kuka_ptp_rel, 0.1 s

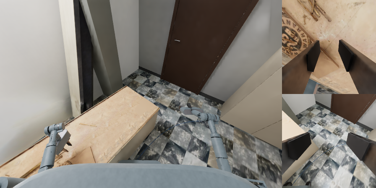R joints 114 -76 -87 -79 16 51 -8, 635 -432 252, 74 -4 -67, -1 -100 5, 88. L joints -95 -92 66 -90 7 91 -62, 302 616 95, -8 7 -99, 100 -6 -8, 42. Base. Camera 72 0 1016, 69 0 -72, 1 -100 1

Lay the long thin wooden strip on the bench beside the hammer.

R: GRIP(87.6)
L: PTP_REL {A1 -2.64, A2 -0.38, A3 3.38, A4 4.93, A5 2.54, A6 -2.78, A7 -3.31}
L: GRIP(40.7)
SET_base({forward 0.0, left 0.0, turn_left 0.08})
